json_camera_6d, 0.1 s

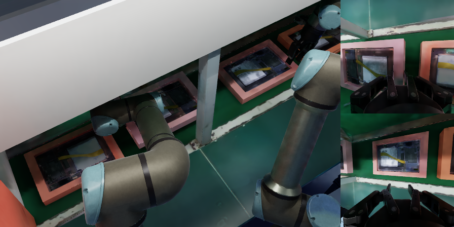R 501 -215 1494, -27 67 69, 81 -24 54, 57. L -160 29 1405, 26 40 88, -82 58 -2, 36. Camera 1275, 0 -56 -83
{"right": {"position": [0.501, -0.215, 1.494], "rotation": [-0.526, -0.704, 0.478, 0.808, -0.238, 0.538], "gripper": 0.057}, "left": {"position": [-0.160, 0.029, 1.405], "rotation": [0.517, 0.709, -0.480, -0.816, 0.578, -0.025], "gripper": 0.036}}

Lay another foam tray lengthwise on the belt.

{"right": {"position": [0.501, -0.215, 1.494], "rotation": [-0.525, -0.704, 0.478, 0.809, -0.238, 0.538], "gripper": 0.058}, "left": {"position": [-0.093, 0.012, 1.442], "rotation": [0.517, 0.708, -0.481, -0.815, 0.578, -0.027], "gripper": 0.000}}
